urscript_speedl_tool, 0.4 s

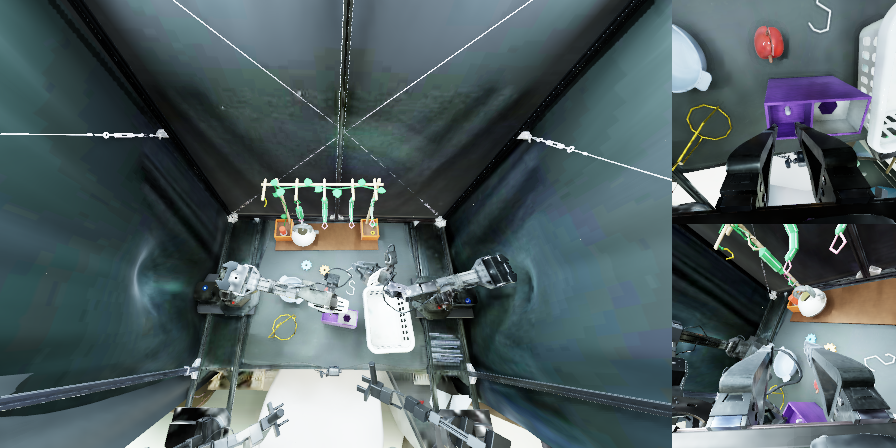R 99 920 281, -72 34 60, 64 67 38, 34. L -7 1071 136, 4 100 3, 98 -3 -17, 19. Camera 1254, 2 90 44, 100 -2 0

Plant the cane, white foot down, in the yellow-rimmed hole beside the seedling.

speedl(in_tool([0.000, 0.000, 0.000, 0.00, 0.00, 0.00]), a=5) # right
rq_move(110) # right
speedl(in_tool([-0.019, 0.022, 0.006, 0.00, -0.06, -0.01]), a=5) # left
rq_move(175) # left
